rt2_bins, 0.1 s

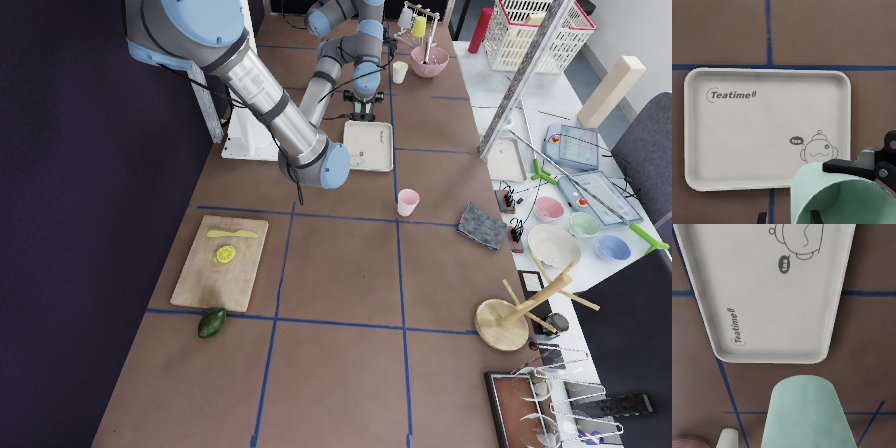R 438 -40 255, 1 69 -72, -100 2 0, 73. L 442 -2 283, 0 -11 -99, -1 -99 11, 32. Camera 380 -1115 1004, -1 56 -83, 100 5 2

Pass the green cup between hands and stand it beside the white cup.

0 128 128 128 128 128 128 163 128 128 127 128 128 128 162
